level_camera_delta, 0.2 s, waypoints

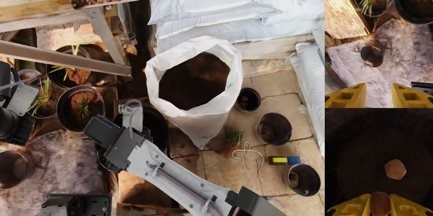R -80 646 54, 0 98 22, 100 -2 9, 18. L -354 491 67, -39 92 7, 88 40 -25, 25. Camera 881, -1 97 22, 100 1 0

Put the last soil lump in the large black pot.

R498498502501500501493 L500500500500500500501
